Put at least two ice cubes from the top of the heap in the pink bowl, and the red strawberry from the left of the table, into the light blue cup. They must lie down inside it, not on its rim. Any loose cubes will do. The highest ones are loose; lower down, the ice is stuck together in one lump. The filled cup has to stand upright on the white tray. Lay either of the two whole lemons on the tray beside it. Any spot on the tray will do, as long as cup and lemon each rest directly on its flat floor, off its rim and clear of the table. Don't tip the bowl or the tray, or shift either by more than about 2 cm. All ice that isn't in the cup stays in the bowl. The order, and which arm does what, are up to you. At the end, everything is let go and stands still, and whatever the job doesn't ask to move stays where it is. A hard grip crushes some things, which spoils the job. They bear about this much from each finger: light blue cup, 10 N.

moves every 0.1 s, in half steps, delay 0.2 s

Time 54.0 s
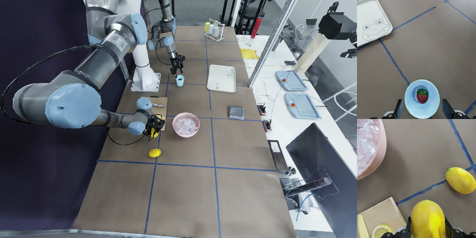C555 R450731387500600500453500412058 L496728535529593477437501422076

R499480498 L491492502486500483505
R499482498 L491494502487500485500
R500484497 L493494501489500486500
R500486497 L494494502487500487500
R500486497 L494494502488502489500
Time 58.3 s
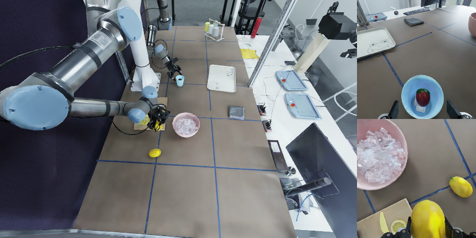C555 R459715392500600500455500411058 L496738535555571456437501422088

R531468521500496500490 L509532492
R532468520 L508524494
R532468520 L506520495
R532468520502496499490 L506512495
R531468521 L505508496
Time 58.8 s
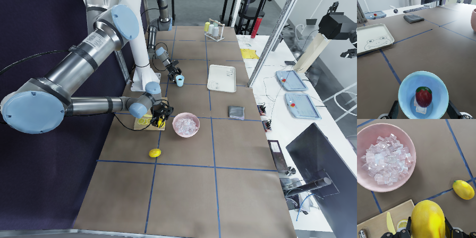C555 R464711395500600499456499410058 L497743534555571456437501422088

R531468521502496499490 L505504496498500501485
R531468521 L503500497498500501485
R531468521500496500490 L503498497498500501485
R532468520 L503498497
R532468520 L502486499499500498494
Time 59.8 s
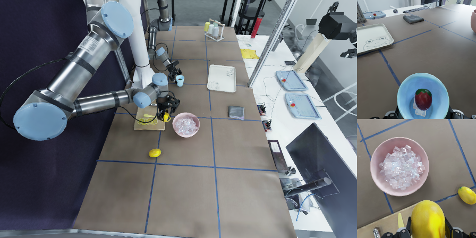C555 R473702401500600500459500409058 L498742533555571456437500422073

R531466521 L501452504
R531468521500496500490 L501452502
R531468519 L501452502
R531468519 L501452502
R531468519500496500490 L500452503
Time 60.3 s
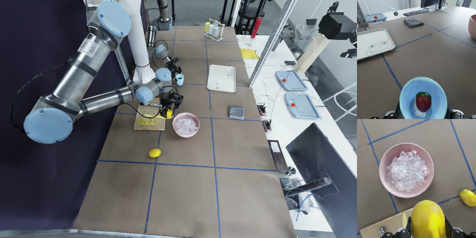C555 R478697404500600499461500408058 L498736533555571456437500422073

R532468520 L500450503
R531468521 L500450503
R531468521500496500490 L500450503
R528470518 L500462503
R524474517 L500474503
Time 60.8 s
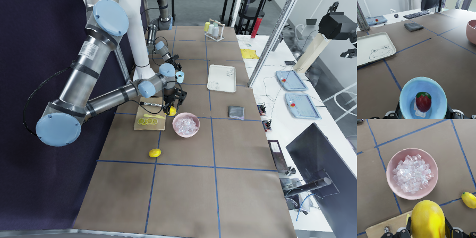C555 R482692406500600499462499407058 L498728533555571456437500422073

R521476513 L500486503
R517480512502498499490 L500492503
R515482511
R513484510
R512486508500498500490
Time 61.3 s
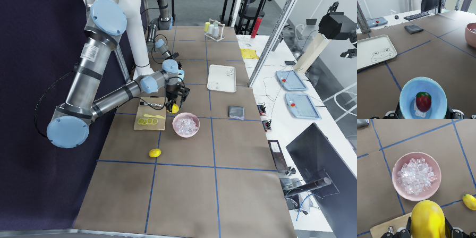C555 R486689409500600499464499407058 L498724533555571456437500422073

R511488507
R509488508
R508490506
R508490506
R507492505
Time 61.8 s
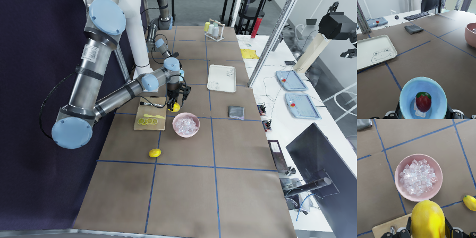C555 R488687410500600499464500407058 L498724533555571456437500422073

R507492505
R505492503
R505492503500498500490
R504492505
R504494505
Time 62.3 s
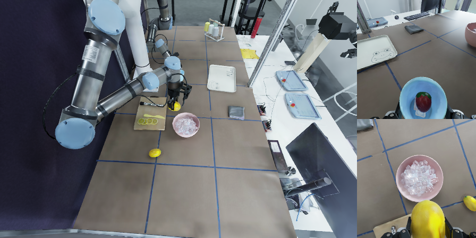C555 R489686410500600499464499407058 L498724533555571456437500422073

R505494506
R507494505
R507492505
R505492503
R505492503
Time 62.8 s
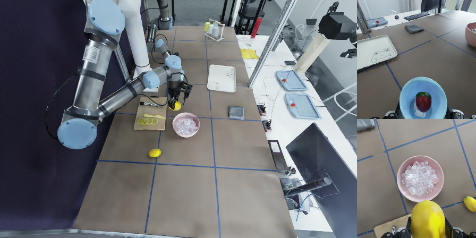C555 R490685411500600499465499406058 L498724533555571456437500422073

R504494505
R503496503
R501496502
hold
hold
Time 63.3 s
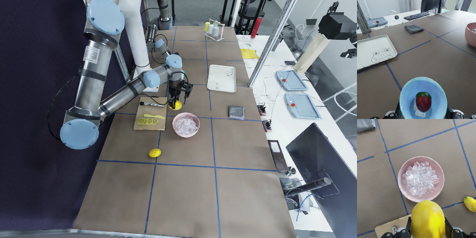C555 R490685411500600499465499406058 L498724533555571456437500422073

L521506503
L581520516501494502500
L671538541503488500500
L775550579504480499500
L743542572503482500500
L810536613502478499500
L736522591502484499500
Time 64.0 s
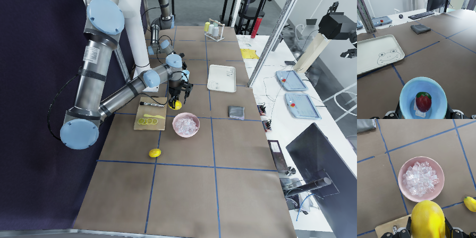C555 R490684412500600499465499406058 L514728537557571458440501420073

L797508634500478500500
L727502609500484500500
L778484652500478500500
L711484621500484500500
L744468654497480500500
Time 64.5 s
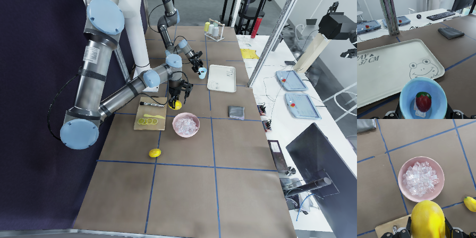C555 R490684412500600499465499406058 L554731552561571465449501414073

L682472620497486500500
L687462636497484500500
L655464619497486500500
L613472591500490500500
L574480561500494500500
